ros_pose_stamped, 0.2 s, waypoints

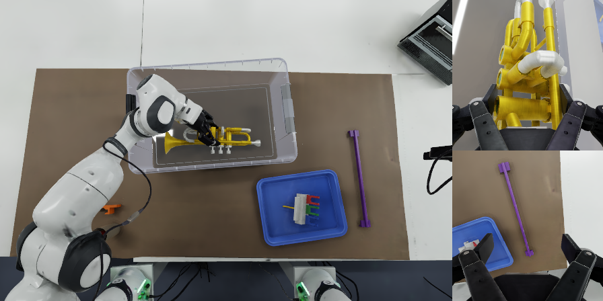R 518 -604 303, 0 0 -100, -19 -98 0, 89. L 628 31 49, -34 -63 -70, -88 -7 48, 77. Camera 460 4 891, 13 -1 -99, 1 -100 1
right_pose: {position: {x: 0.5183, y: -0.6042, z: 0.3029}, orientation: {x: -0.996, y: 0.095, z: -0.001, w: 0.002}}
right_gripper: {position: 0.0890}
left_pose: {position: {x: 0.6275, y: 0.0307, z: 0.0492}, orientation: {x: 0.727, y: -0.569, z: 0.065, w: 0.380}}
left_gripper: {position: 0.0770}

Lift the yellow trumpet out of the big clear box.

right_pose: {position: {x: 0.5183, y: -0.6042, z: 0.3030}, orientation: {x: -0.996, y: 0.094, z: -0.002, w: 0.002}}
left_pose: {position: {x: 0.6273, y: 0.0329, z: 0.0524}, orientation: {x: 0.727, y: -0.570, z: 0.062, w: 0.377}}
left_gripper: {position: 0.0361}
